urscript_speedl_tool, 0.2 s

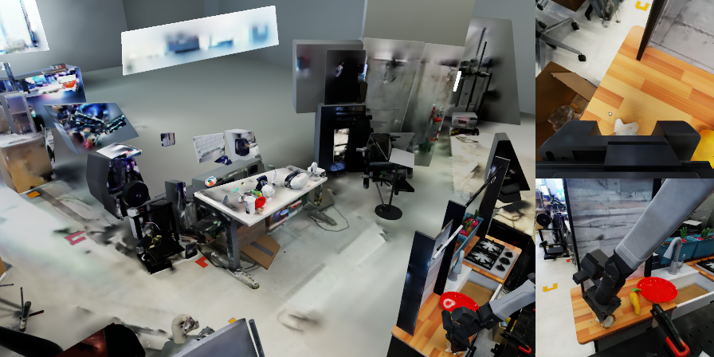R 822 1423 1016, -45 88 15, 31 0 95, 29. Camera 1551, 0 49 87, 100 0 0

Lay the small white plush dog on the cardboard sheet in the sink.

speedl(in_tool([0.040, 0.084, -0.193, -0.06, -0.02, 0.09]), a=5)
rq_move(182)
